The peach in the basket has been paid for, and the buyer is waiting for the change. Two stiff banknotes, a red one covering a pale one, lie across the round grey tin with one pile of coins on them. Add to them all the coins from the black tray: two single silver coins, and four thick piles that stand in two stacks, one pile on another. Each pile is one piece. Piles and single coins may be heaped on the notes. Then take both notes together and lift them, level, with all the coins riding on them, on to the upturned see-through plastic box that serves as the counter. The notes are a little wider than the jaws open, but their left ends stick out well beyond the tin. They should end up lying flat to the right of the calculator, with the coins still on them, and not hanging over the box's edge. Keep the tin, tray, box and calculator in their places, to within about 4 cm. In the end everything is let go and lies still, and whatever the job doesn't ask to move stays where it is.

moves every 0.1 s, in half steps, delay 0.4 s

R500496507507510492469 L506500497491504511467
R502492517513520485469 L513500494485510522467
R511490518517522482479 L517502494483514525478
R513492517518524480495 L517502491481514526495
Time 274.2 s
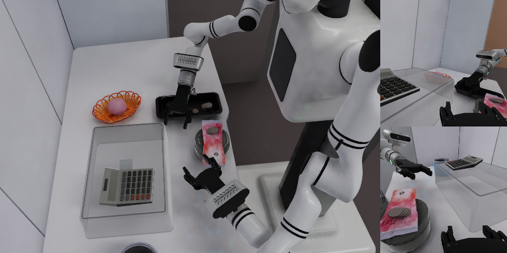C549 R493703421477549416404501527063e554633476 L509688375448516584583485554062e574637334

R508490518518524480500e555510497 L518500489480514528500
R510492519518524480500e543504509 L519500490481512529500
R504492530520526481500 L518502489481512529500
R503494532520526481500 L518502489480514528500
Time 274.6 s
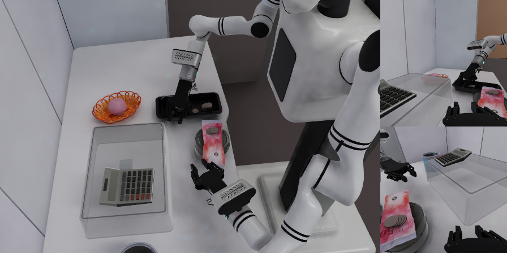C549 R493701425471560425409509542032e564636473 L511688374452518586587504548030e574637332

R504494521518524480500 L518502489480514528500
R504496521519526479500e499498513 L518502492480512528500
R501498519521524480500e487496523 L518502492480512528500
R497500530522522482500 L519502495481514529500
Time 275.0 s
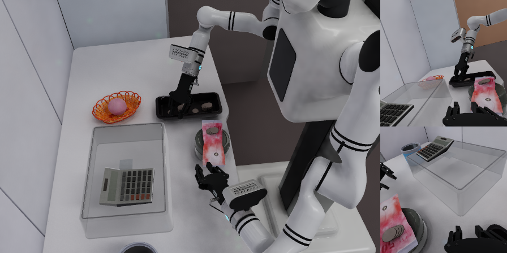C549 R494698430469573440421515560032e571637472 L515688373456520588588529537030e575636330

R496502532522522482500 L518502497482514527500
R496502523520524481500 L517502494482514527500
R496504519518524480500e451490513 L516502496483516530500
R496508519518522480500e444484521 L516504496488516530500
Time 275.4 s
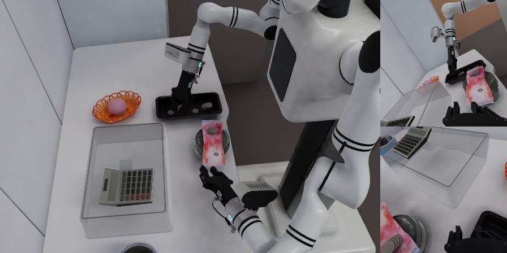C549 R495698433471584454436519574032e571637472 L518688371459524588583550525030e576637331

R491510532523522481500 L515504495488516530500e501492473
R490510529521524480500 L513502494488516530500e501492478
R493510521519524479500 L510502490488514530500
R494512522519524479500e434470503 L513502494486516529500
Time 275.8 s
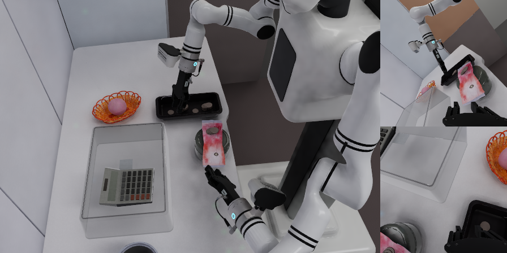C549 R494699438478594472456516589032e562636471 L522689370464527589570571507030e577636330

R493510521520522481500e432464507 L514502496488518530500
R487506527519520483500 L514502496490516526500
R490502517511512488500 L506502497493510517500
R493498505505504496500 L508502498491510520500
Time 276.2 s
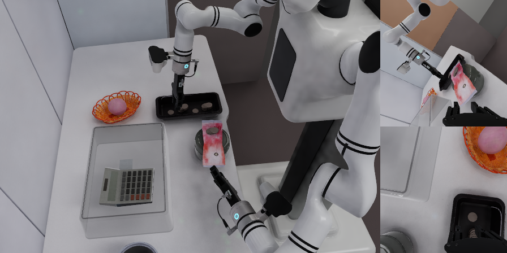C549 R494702444490599489476508597032e550632470 L525690369468528591552585492030e577635326

Re488488521 L511502497490514526500
Re491490525 L510502499494510515500
R495498504 L508502498492510514500
R496498502 L510502499489514524500
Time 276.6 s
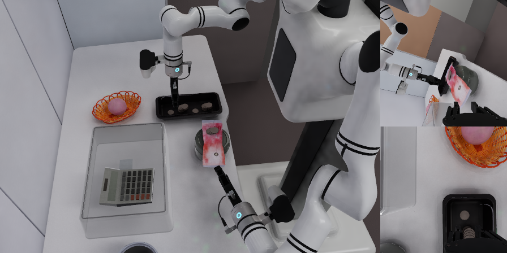C549 R493704448500600499488501599032e541627470 L527690369472529592537591483030e576634324

L509502500494510519500
L511502501495510518500
Re493490521 L512504500490514522500
Re492490523 L509502496492510518500
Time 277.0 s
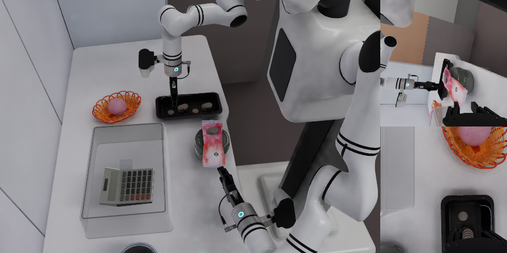C549 R492704448500600500489500599032e539626472 L528690368476532592519594473030e576634324

R495498504 L504500500498504508500
hold
hold
hold
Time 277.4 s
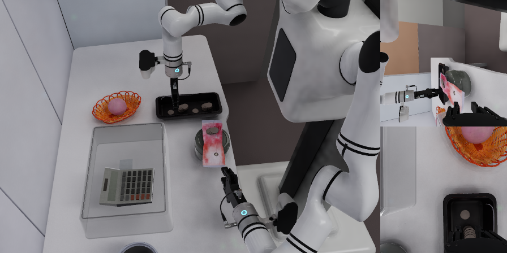C549 R493704448500600500488500599032e538625473 L530691368478534592502594466030e577634324

hold
hold
hold
hold
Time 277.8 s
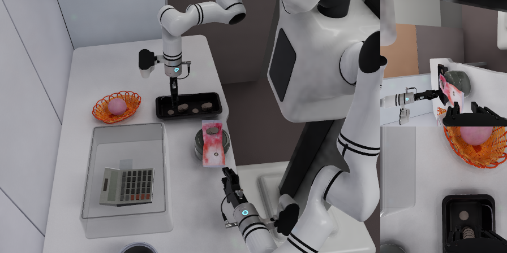C549 R492704448500600500488500599032e538624474 L531691368478534592500594465030e577634324

R491516500
R482530499
R480534498
R482532495
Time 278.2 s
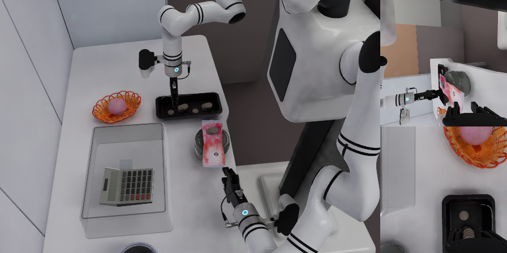C549 R492704448500600500489500599032e537624474 L531691368479534592500594466030e577634324

R490526497
R498522496
R502516497
R502510497e497496510
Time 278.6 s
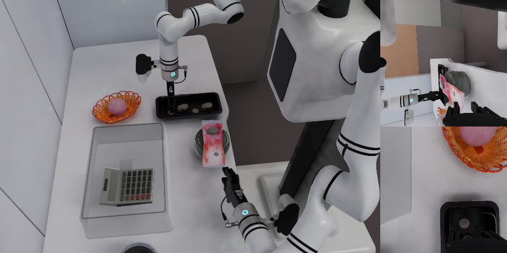C549 R489709448500600500489500599032e536623473 L531691368479534592500594466030e577634324

R501508498e496494511
R500508500
R502508501499500502488
R503506499500500500488
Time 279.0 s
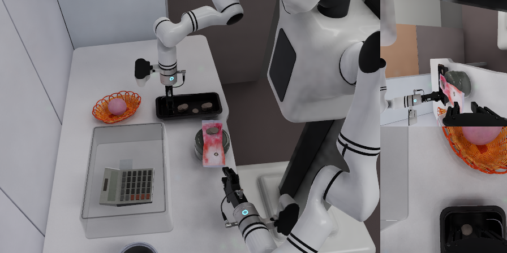C549 R488713448500600500489500599032e535623471 L531691368479534592500594466030e577634324

R506506501501500498492
R504504500
R504504500
R506504501
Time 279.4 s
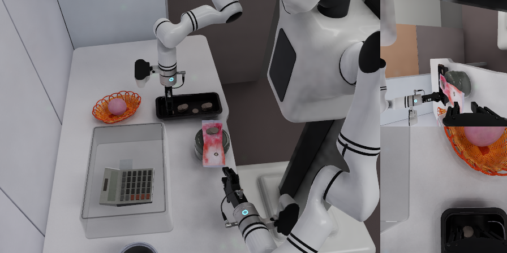C549 R487713448499600500488500599024e535622472 L531691368479534592500594466030e577634324

R506486501500500500507
R506468501
R511440497
R518420492501504498500
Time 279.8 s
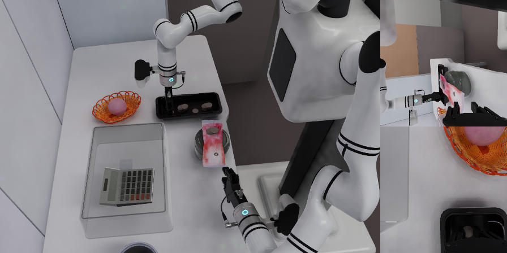C549 R487714448499600500488500599022e534622473 L531691368479534592500594466030e577634324

R535436479
R549460470501504498500
R555476465499506497500e511510501
R554478462e510508499
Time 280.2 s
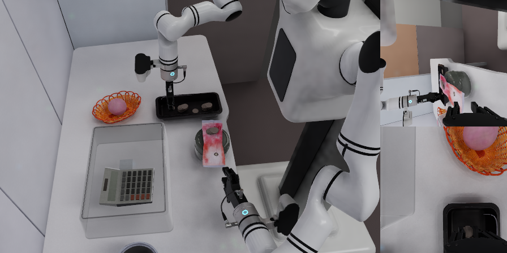C549 R488707447499600500488500599022e535622474 L531691368479534592500594466030e577634324

R554476462500504500500
R553478464
R554480462499504497500
R549480466e495498493
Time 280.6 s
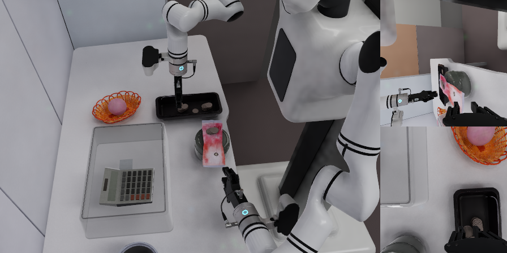C549 R497695440499600500493500600022e536623474 L531691368479534592500594466030e577634324

R546482469501504498500e489492499
R531484478
R523488483
R521490484500500500500
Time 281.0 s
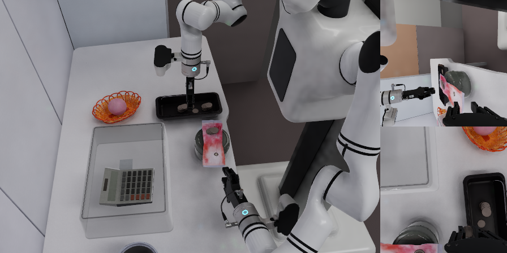C549 R506691433499600500496500600022e538625472 L531691368479534592500594466030e577634324

R520492486e482484508
R516494488500502500500e476478514
R506492494
R505494496
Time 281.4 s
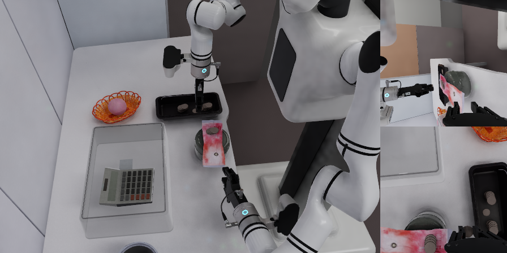C549 R513688428499600500498500600022e536624471 L531691368479534592500594466030e577634324

R509496496
R511496493e482480508
R511496493e476476509
R501494498
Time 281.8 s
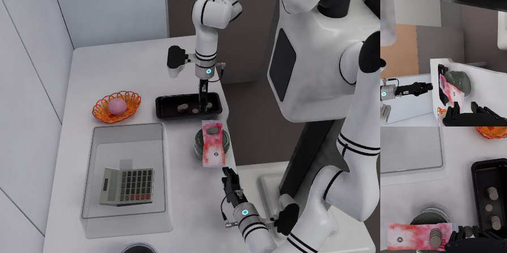C549 R516686425499600500500500600022e533621472 L531691368479534592500594466030e577634324

hold
hold
hold
hold
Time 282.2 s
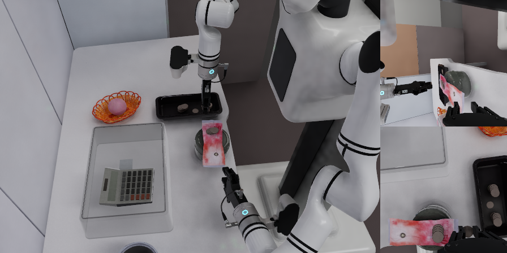C549 R518686424499600500500500600022e531619472 L531691368479534592500594466030e577634324

R502502476
R504504452
R507502431
R507502423e478480441
R508502426e478474446
R507502428
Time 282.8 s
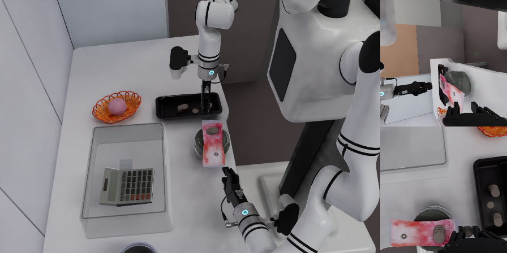C549 R518686423499600501500499600022e530619471 L531691368479534592500594466030e577634324

R508504426
R510502423
R510502423e493468436
R510504423e493460436
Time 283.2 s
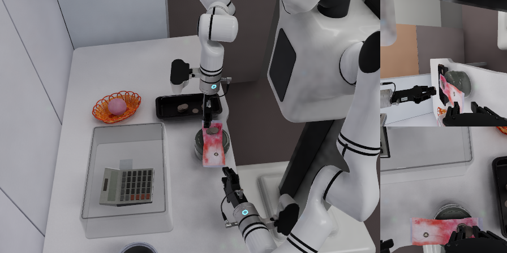C549 R519686408499600501500499600022e527615458 L531691368479534592500594466030e577634324

R506510441
R506516462
R505524482
R505526491e493486496
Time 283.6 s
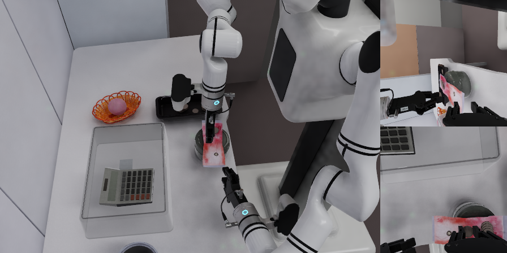C549 R520687394499600501500499600022e526611446 L531691368479534592500594466030e577634324

R504524498e488482500
R497516498
R496510500498502499514
R501504498499502497510
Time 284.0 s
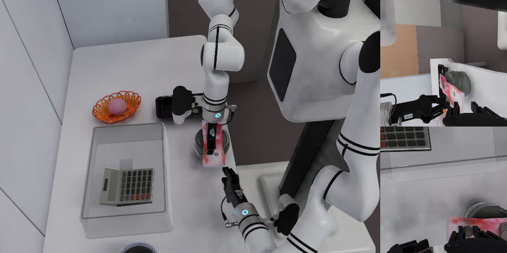C549 R521691387499600501499499600022e527608440 L531691368479534592500594466030e577634324

R501502498501502498506
hold
R504500498
hold
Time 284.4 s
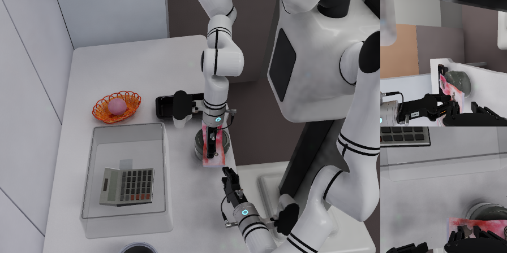C549 R521694387499600500499500600025e525607440 L531691368479534592500594466030e577634324

R503484499
R502466501
R497456510e474466513
R492456518e470462520
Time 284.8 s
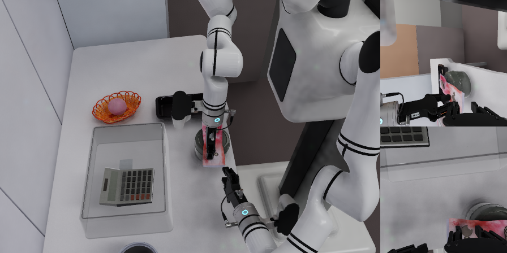C549 R520694387500600501500499600032e525606439 L531691368479534592500594466030e577634324

R484474544499498502500
R482490568501496503500
R484500576
R484500572
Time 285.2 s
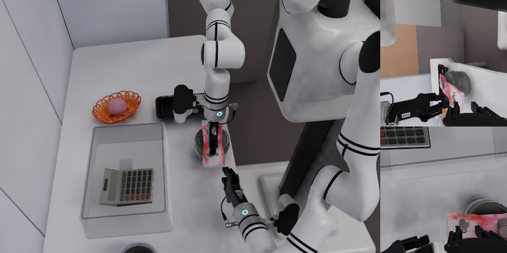C549 R522688388501600500500500600032e523603441 L531691368479534592500594466030e577634324

R486502577500500500500
R485502583502498501500
R488502558
R487502555
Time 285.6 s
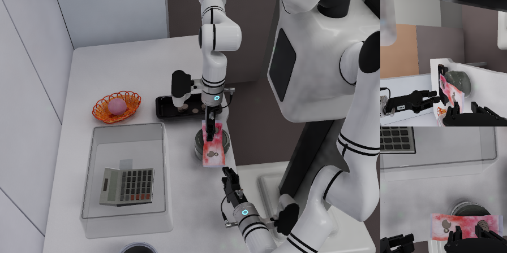C549 R520685399500600500497500600032e519602452 L531691368479534592500594466030e577634324

R488504565500498500500
R487506580
R492504555
R491512552502498501500
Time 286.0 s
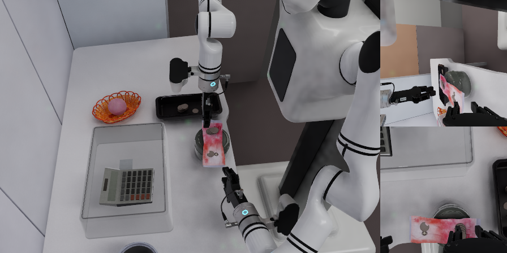C549 R518685411500600500496500600032e518603463 L531691368479534592500594466030e577634324

R490522561
R489528576502498501500
R491518552
R491522548500500500500
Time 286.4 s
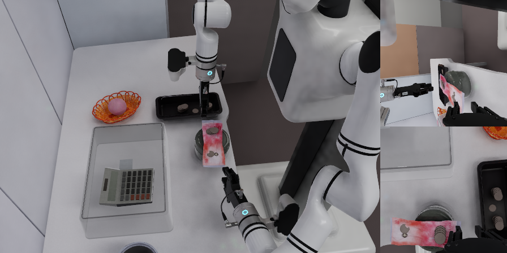C549 R517686423500600500495500600032e520602475 L531691368479534592500594466030e577634324

R490532554500496500500e533514547
R491536568e537514549
R494526547
R494528531500500500500
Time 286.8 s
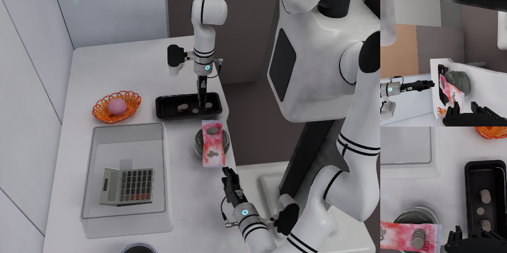C549 R515690434500600500492500600032e523603486 L531691368479534592500594466030e577634324

R496532523
R497532521
R497526517
R499522513
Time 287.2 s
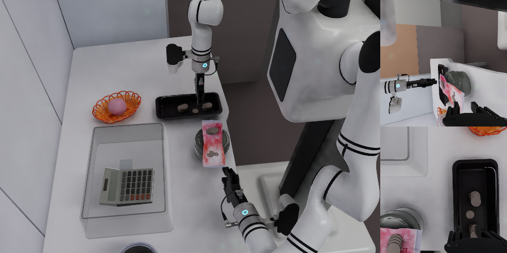C549 R514696444500600500489500599032e529605494 L531691368479534592500594466030e577634324

R501518510
R500514507
R500512507
R500512507
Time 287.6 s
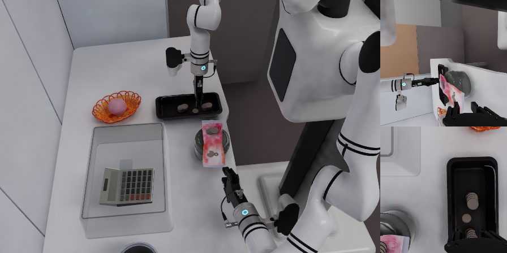C549 R513702447500600500489500599032e532606496 L531691368479534592500594466030e577634324

R500512507
R500512504
R501508503
R501504503
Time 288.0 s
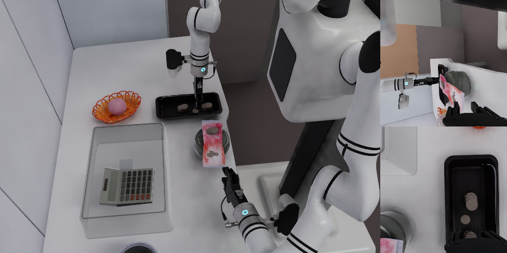C549 R513704449500600500489500599032e533607496 L531691368479534592500594466030e577634324

hold
hold
hold
hold
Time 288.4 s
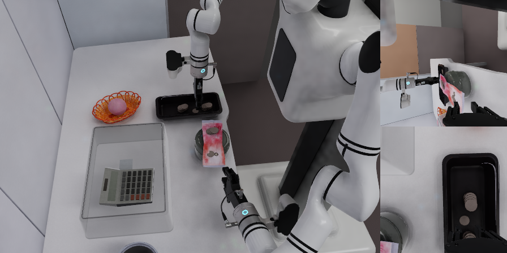C549 R513706449500600500489500599032e533608497 L531691368479534592500594466030e577634324

R495514501
R489524499
R491524495500498500500
R494520494
R496516495
R498516496
R500512496
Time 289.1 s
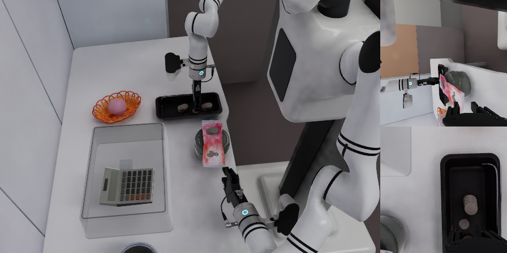C549 R512708450500600500489500599032e534609496 L531691368479534592500594466030e577634324

R501510498
R501508498
R500508500
R500508500500500500487
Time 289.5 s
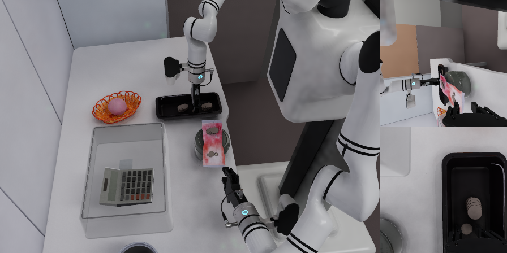C549 R511712449500600500488500599032e534610494 L531691368479534592500594466030e577634324

R500506500500500500487
R503502499500500500491
hold
hold
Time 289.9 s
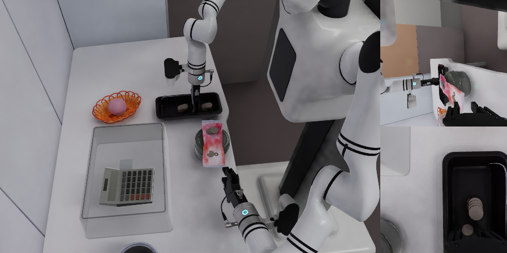C549 R511713449500600500488500599030e534611494 L531691368479534592500594466030e577634324

hold
R501482503
R501466503
R499436495
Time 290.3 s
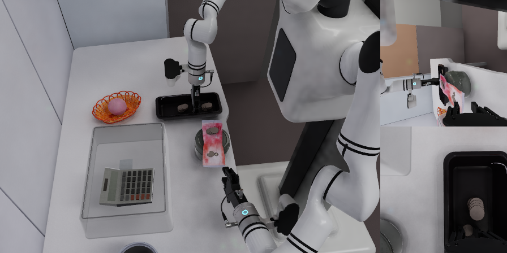C549 R511713449500600500488500599022e534611494 L531691368479534592500594466030e577634324

R499414486
R504420456501506503500e479490481
R512434435502510501500e475506456
R525446413498508499500
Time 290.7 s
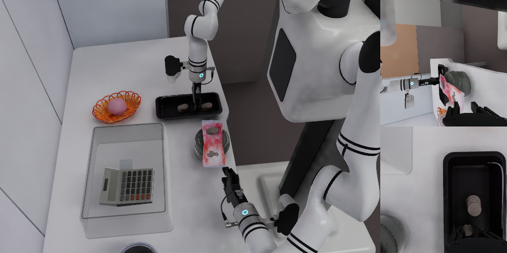C549 R512709449500600500488500599022e533609494 L531691368479534592500594466030e577634324

R525446408497508501500
R522452418499506502500
R518458428500502500500
R510476458
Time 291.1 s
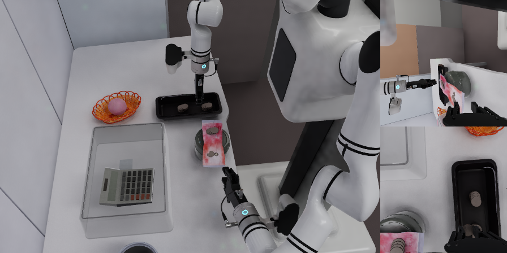C549 R514694440500600501495499600022e529607490 L531691368479534592500594466030e577634324

R504492484
hold
hold
hold
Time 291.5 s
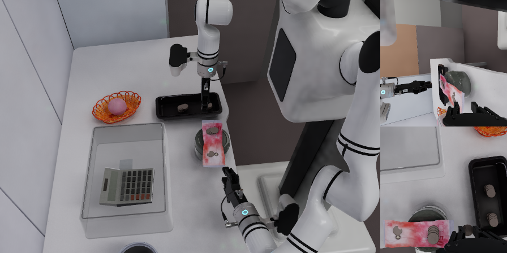C549 R518685426500600501500499600022e523607478 L531691368479534592500594466030e577634324

R501500473
R503500451
R506500430
R507502423
R508502426
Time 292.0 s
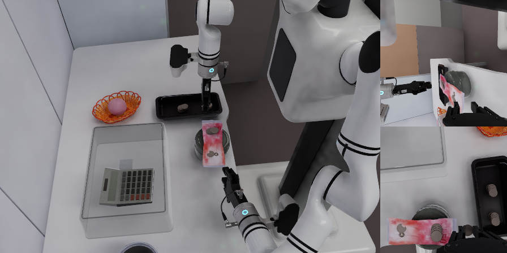C549 R518685424500600501500499600022e522607475 L531691368479534592500594466030e577634324

R509500424
R508502422
R509502420
R510502423
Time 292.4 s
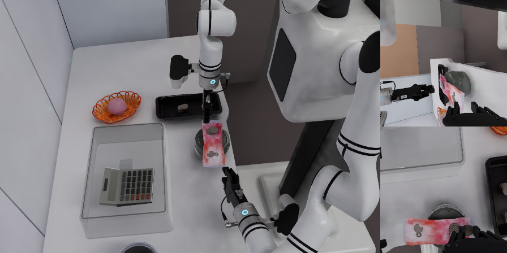C549 R519686412500600501500499600022e521607464 L531691368479534592500594466030e577634324

R508504422
R509510440
R508514461e502484469
R504520481e496486486
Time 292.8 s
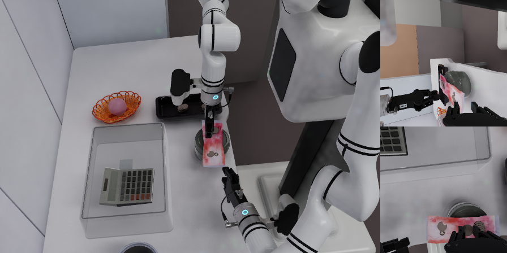C549 R520686398500600501501499600022e522606450 L531691368479534592500594466030e577634324

R497522489
R497522498
R502522497
R501514498498500499509e496494500
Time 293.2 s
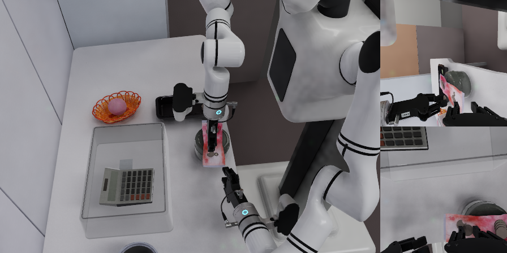C549 R521689388500600501500499600022e523604441 L531691368479534592500594466030e577634324

R501504498498500499509e495490501
R497496498499500502507
R498498496
hold
